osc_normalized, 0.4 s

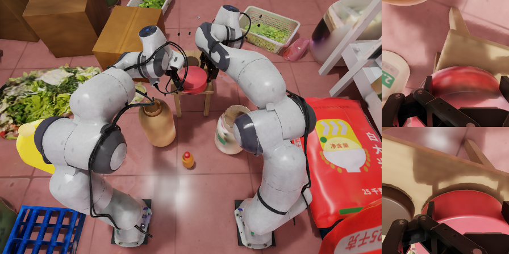R 623 -58 308, -9 25 -96, -94 -35 -1, 88. L 577 70 303, 9 -26 -96, 94 35 0, 88. Camera -83 -12 1107, 46 2 -89, 1 -100 -2

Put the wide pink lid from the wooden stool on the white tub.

[-0.156, -0.174, 0.181, 0.004, -0.006, 0.115, -1.00, -0.204, -0.192, 0.176, 0.000, 0.003, 0.112, -1.00]
